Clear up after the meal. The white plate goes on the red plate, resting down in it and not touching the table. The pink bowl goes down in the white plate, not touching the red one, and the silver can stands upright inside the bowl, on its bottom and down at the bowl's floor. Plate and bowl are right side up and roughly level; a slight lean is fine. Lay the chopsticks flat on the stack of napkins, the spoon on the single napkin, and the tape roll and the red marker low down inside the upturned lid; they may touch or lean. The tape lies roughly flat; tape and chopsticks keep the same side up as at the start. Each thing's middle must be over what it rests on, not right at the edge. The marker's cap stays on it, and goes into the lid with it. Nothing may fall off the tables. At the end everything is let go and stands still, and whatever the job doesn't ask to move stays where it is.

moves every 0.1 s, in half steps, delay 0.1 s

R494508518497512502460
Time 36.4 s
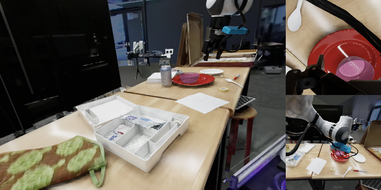C520 R589538458489599510412494453094e620433344

R489518537492526503460
R482526558489538506460
R479534573485546507460
R476538583485548507467
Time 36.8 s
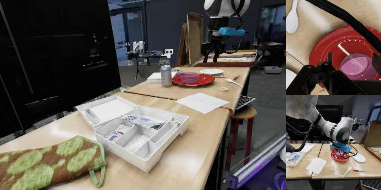C520 R587541463487599508406490466058e617433349

R479538583484548505478
R486528562488536504488
R488522556488532504500
R489516547488530504500
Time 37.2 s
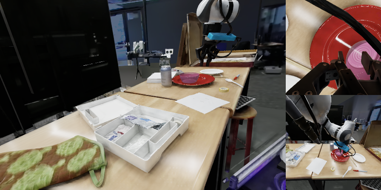C520 R585546471486599506402487484036e612435359

R491512543488530504500
R493510536490526503500
R495512529491520505500
R496514524492516503500
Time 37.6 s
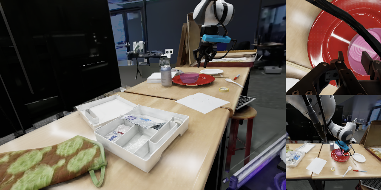C520 R583548477485599504401485497036e609438366

R497514518492514503500
R497514515494512502500
R497514515494512502500
R497512515494512502500
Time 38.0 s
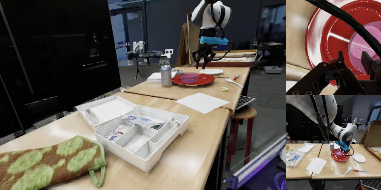C520 R582550479484599503401484502036e607439369

R500510513494510502500
R500504510496508501500
R499502506496506501500
R500498503497504502500
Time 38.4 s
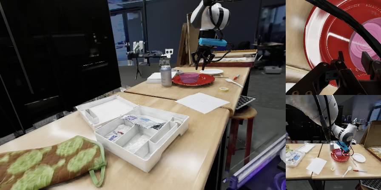C520 R582552481484599502401484505036e607440371

hold
hold
hold
hold
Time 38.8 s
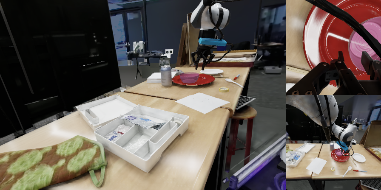C520 R582552481483599502402483506036e606440371

hold
hold
hold
hold
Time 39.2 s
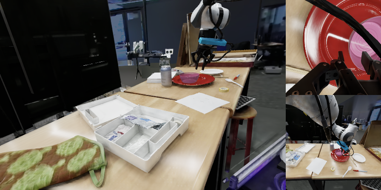C520 R582552481483598501402483507036e606440372

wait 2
R498514494
R494528487
R492544486
R488556489
R488554494
R486548498
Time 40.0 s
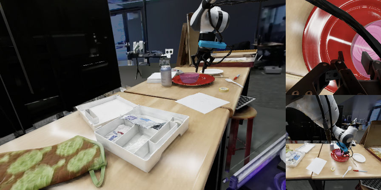C520 R582557480483598499402483508036e605441373

R489532499506498501500
R492520499506496501500
R493510498506496501464
R493504498506496501464
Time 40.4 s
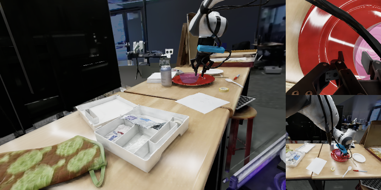C520 R581562480483599499402483510034e604443376

R493504498507496499468
R493504498507496499479
R493504498507496499489
R495504494506496501500
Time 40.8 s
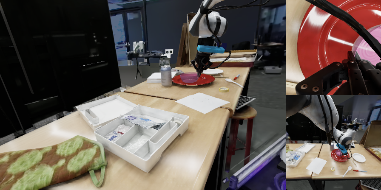C520 R581562481483599500402483509004e604443376

R497504492
R498504491
R497504490
R497502490
